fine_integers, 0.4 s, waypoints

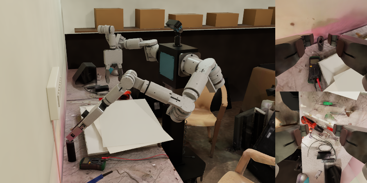R 360 -440 186, 1 2 -100, 100 -2 1, 101. L 849 347 172, 60 -37 -71, -53 -85 0, 64. Base. Camera 986 1628 876, -36 -87 -34, -92 38 0
35976,-44018,18592,-22361,-21967,-265,10094,84874,34735,17247,26211,-7514,10797,6413,0,0,0

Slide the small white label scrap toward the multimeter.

35972,-44019,18585,-22342,-21982,-268,10100,84626,35398,18951,26226,-7399,10861,6280,0,0,4
